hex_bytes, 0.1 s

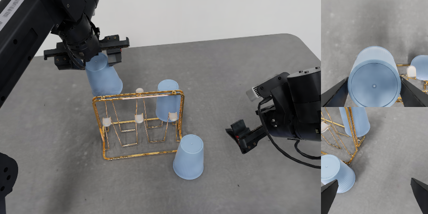R 190 438 350, -37 71 59, 84 0 54, 90. L -149 370 466, 1 88 47, 99 -8 12, 61. Camera 623, 0 74 67, 100 0 0

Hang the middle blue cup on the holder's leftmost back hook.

7E27698377F68028050007E480886A8107BD8107F2
